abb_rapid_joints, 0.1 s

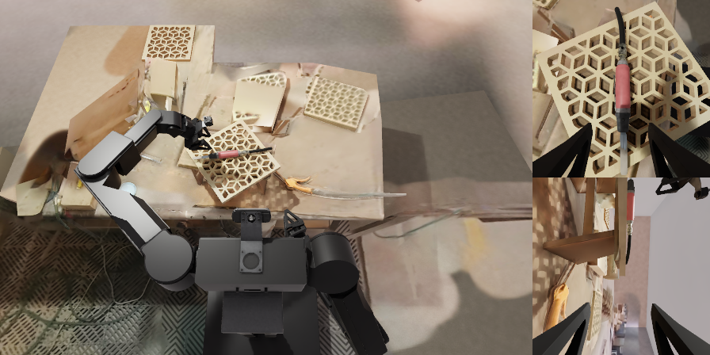R joints 31 23 23 -120 84 -7 5, 253 -108 196, 90 43 0, 1 0 100, 59. L joints 88 -46 -98 72 78 -55 -39, 505 193 320, 8 -58 -81, -99 -13 -1, 54. Camera -183 -41 1359, 46 1 -89, 1 -100 -1
T_ROB_R: MoveAbsJ [30.9,22.5,22.9,-119.6,83.7,-7.3,5.1], vmax, fine, tool0;
T_ROB_R: g_MoveTo 58.8;
T_ROB_L: MoveAbsJ [88.3,-45.6,-97.7,72.1,78.4,-54.8,-38.7], vmax, fine, tool0;
T_ROB_L: g_MoveTo 54.2;

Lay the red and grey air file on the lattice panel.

T_ROB_R: g_MoveTo 60.0;
T_ROB_L: MoveAbsJ [88.6,-46.3,-97.8,72.0,79.5,-55.5,-39.3], vmax, fine, tool0;
T_ROB_L: g_MoveTo 55.5;
